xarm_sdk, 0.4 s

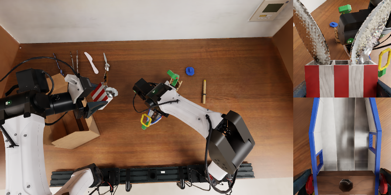R 307 -49 84, 27 -22 -94, -59 -80 2, 76. L 273 178 304, 38 -79 -48, -90 -44 2, 66. Camera 67 31 793, 36 -2 -93, -3 -100 0
right.set_servo_cartesian([307.4, -48.8, 84.3, 179.0, -20.2, -36.0])
right.set_gripper_position(691)
left.set_servo_cartesian([273.3, 177.8, 303.6, 178.1, -61.5, -62.4])
left.set_gripper_position(599)

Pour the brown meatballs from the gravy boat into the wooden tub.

right.set_servo_cartesian([318.0, -52.9, 82.4, 179.7, -17.8, -35.5])
right.set_gripper_position(310)
left.set_servo_cartesian([273.3, 178.0, 303.5, 178.1, -61.5, -62.4])
left.set_gripper_position(546)
